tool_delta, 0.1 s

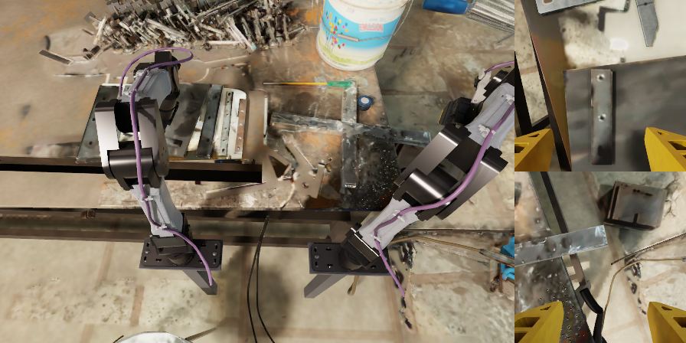R 518 622 480, 17 88 44, 93 0 -36, 56. L -281 724 541, -41 91 11, 23 -1 97, 62. Camera 803, 1 88 48, 100 -1 0

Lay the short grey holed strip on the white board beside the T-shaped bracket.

R500500500500500500501 L477503548500500500501
